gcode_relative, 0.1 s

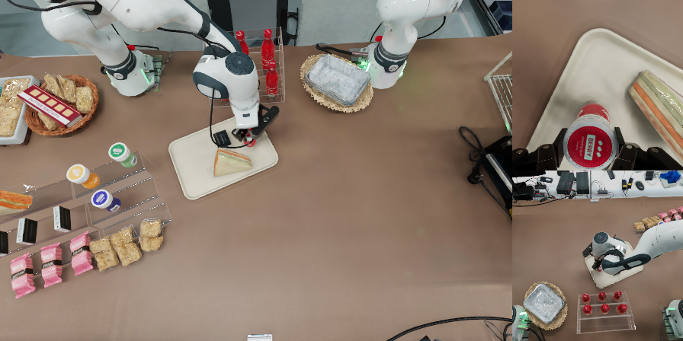R 312 495 84, -1 0 -100, 77 -64 -1, 56. Camera 818 540 949, -38 -3 -92, 4 100 -4

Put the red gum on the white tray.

G91 G1 X0.0 Y0.0 Z-1.7 A0.0 B0.0 C0.0 S16.0
